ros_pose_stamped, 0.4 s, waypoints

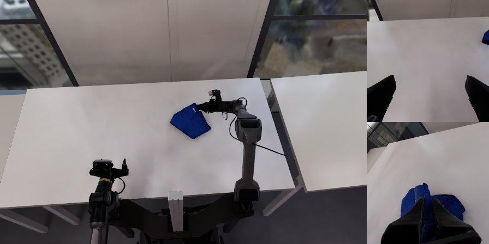R 504 -138 92, 37 80 -47, 52 -59 -62, 9. L 174 282 143, 90 -3 -44, -3 -100 -1, 100. Camera -320 -13 1200, 55 -3 -84, -5 -100 0
right_pose: {position: {x: 0.5038, y: -0.1379, z: 0.0916}, orientation: {x: -0.842, y: -0.158, z: -0.297, w: 0.422}}
right_gripper: {position: 0.0089}
left_pose: {position: {x: 0.1736, y: 0.2823, z: 0.1428}, orientation: {x: 0.850, y: -0.018, z: 0.527, w: 0.004}}
left_gripper: {position: 0.0996}

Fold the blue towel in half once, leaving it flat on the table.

right_pose: {position: {x: 0.5036, y: -0.1419, z: 0.0936}, orientation: {x: -0.838, y: -0.153, z: -0.295, w: 0.433}}
right_gripper: {position: 0.0000}
